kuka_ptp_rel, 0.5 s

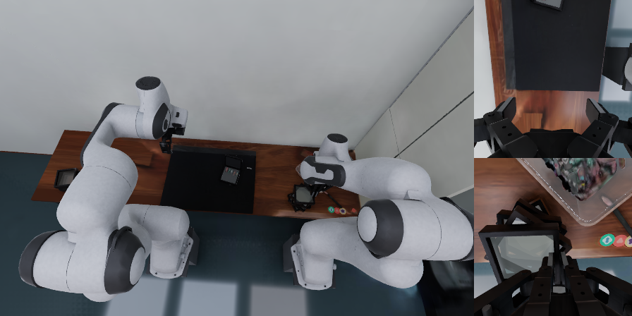R joints 8 -23 -10 -173 -6 134 -41, 234 -312 111, -27 0 -96, 1 -100 0, 7. L joints 0 -41 -1 -154 1 113 44, 330 309 311, 1 2 -100, -100 0 -1, 85. Camera -178 17 1156, 47 3 -88, 7 -100 1

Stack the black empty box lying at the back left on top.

R: PTP_REL {A1 0.03, A2 -0.79, A3 0.16, A4 0.27, A5 -0.13, A6 -1.23, A7 0.13}
R: GRIP(22.1)
L: GRIP(85.0)
